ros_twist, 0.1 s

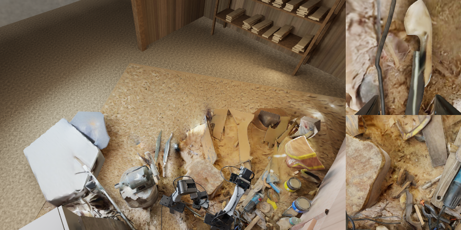R 275 -240 329, 47 -1 -88, -1 -100 0, 98. L 84 -26 -59, -9 -34 -94, -99 -4 11, 45. Camera -429 22 1846, 57 23 -79, 37 -93 0

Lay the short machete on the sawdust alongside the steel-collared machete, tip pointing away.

right_twist: {linear: {x: 0.000, y: 0.000, z: 0.000}, angular: {x: 0.00, y: 0.00, z: 0.00}}
right_gripper: {position: 0.098}
left_twist: {linear: {x: -0.049, y: -0.027, z: -0.105}, angular: {x: 0.04, y: 0.05, z: -0.10}}
left_gripper: {position: 0.046}
